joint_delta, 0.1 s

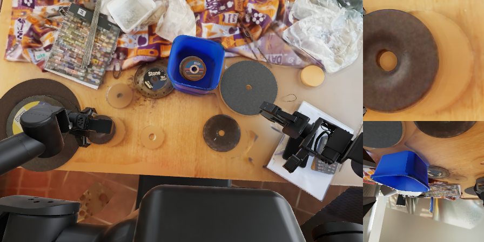R joints 29 -58 -7 -111 57 -42 -8, 329 -213 180, 50 81 -30, 9 30 95, 40. L joints 1 80 -45 -115 -12 31 -46, 240 398 -13, 0 0 -100, -100 5 0, 106. Camera 154 35 849, 17 1 -99, 9 -100 0

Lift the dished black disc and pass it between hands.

R500500500500500500500499 L497492498495492510495481
